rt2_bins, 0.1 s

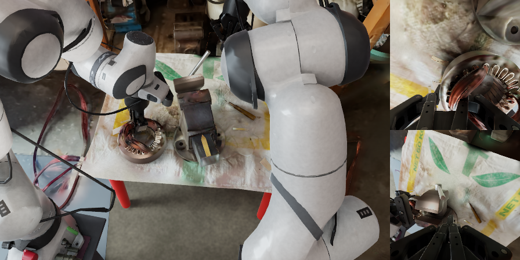R 584 -70 225, -25 18 -95, 46 -84 -28, 0. L 382 174 25, -13 13 -98, -82 -57 3, 38. Camera -225 -139 993, 54 11 -83, 19 -98 0

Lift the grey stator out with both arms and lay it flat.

0 133 132 123 119 122 127 255 128 128 128 128 128 128 238
